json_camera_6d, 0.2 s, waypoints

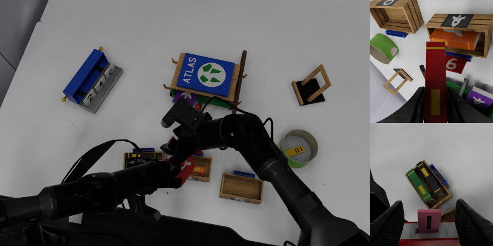R -30 41 769, -60 14 78, 52 -68 52, 46. L -29 107 790, 58 -10 81, -81 -17 56, 20. Camera 944, 0 -38 -92
{"right": {"position": [-0.030, 0.041, 0.769], "rotation": [-0.602, -0.724, -0.336, 0.521, -0.676, 0.522], "gripper": 0.046}, "left": {"position": [-0.029, 0.107, 0.790], "rotation": [-0.086, 0.980, 0.178, -0.810, -0.173, 0.560], "gripper": 0.020}}

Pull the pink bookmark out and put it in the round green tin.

{"right": {"position": [-0.030, 0.045, 0.771], "rotation": [-0.607, -0.719, -0.337, 0.507, -0.678, 0.532], "gripper": 0.000}, "left": {"position": [-0.029, 0.107, 0.790], "rotation": [-0.088, 0.980, 0.179, -0.812, -0.175, 0.556], "gripper": 0.000}}
